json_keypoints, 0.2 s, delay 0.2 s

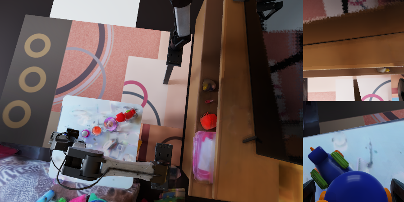R -574 -261 109, -66 11 -74, 17 99 0, 82. L 274 347 592, 46 -3 -89, -1 -100 3, 98. Camera -74 -136 1091, -2 16 -99, 99 13 0
{"right": {"points": [-495.0, -274.3, 198.1, -583.0, -310.9, 109.2, -565.5, -210.6, 108.9]}, "left": {"points": [218.9, 350.8, 698.2, 273.5, 287.9, 593.6, 274.9, 406.1, 590.1]}}

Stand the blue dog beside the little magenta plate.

{"right": {"points": [-496.0, -274.0, 225.5, -586.3, -311.1, 139.1, -569.5, -210.8, 138.3]}, "left": {"points": [218.7, 350.8, 698.2, 273.6, 287.9, 593.6, 275.0, 406.1, 590.2]}}
